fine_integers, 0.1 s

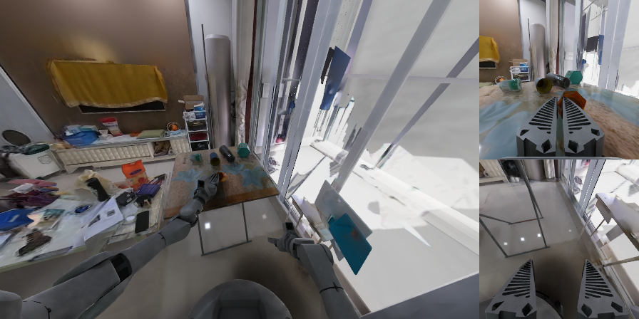R 455 -232 -189, 53 0 -85, 0 -100 0, 119. L 742 160 56, 97 -22 -12, -22 -97 1, 10. Base. Camera 49 22 645, 83 -2 -55, -1 -100 2
45455,-23249,-18851,30186,-6,8666,11895,74156,15977,5556,22274,-2364,19692,1045,0,0,0

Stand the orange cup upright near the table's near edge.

45474,-23251,-18823,30183,-6,8674,11895,74146,15983,5647,22261,-2447,19681,2868,-12,14,7
